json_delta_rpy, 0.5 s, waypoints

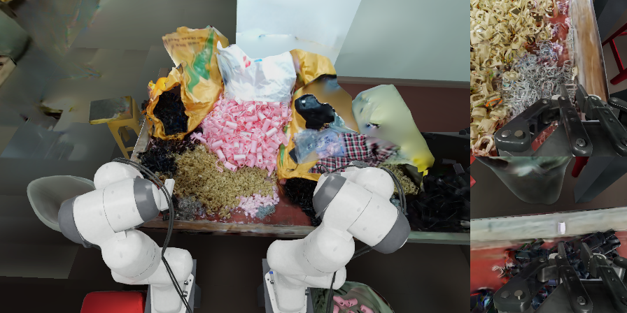R 242 -499 82, -31 4 -95, 14 99 -1, 27. L 284 237 65, -6 -59 -81, -100 8 1, 18. Camera -143 2 1241, 54 -2 -84, -1 -100 2

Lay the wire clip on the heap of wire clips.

{"right": {"position": {"x": 0.0, "y": -4.3, "z": -5.6}, "rotation": {"roll": 0.5, "pitch": -0.3, "yaw": 7.5}}, "left": {"position": {"x": 14.6, "y": 8.5, "z": -5.5}, "rotation": {"roll": 1.3, "pitch": -0.8, "yaw": 0.0}, "grip": 0.00}}
